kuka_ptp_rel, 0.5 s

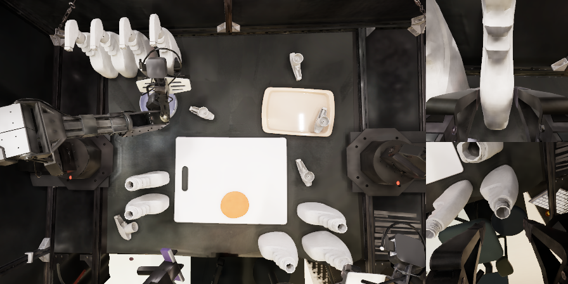R joints 52 -13 8 0 93 157, -240 -290 259, 0 2 -100, -25 -97 -2, 47. L joints 17 14 38 -92 -62 42, 297 176 92, 91 2 -41, 2 -100 1, 38. Camera 2 -16 856, 7 7 -100, 1 -100 -7

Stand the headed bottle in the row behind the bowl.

R: GRIP(47.8)
L: PTP_REL {A1 0.16, A2 -0.04, A3 0.01, A4 0.11, A5 0.09, A6 0.04}
L: GRIP(0.0)
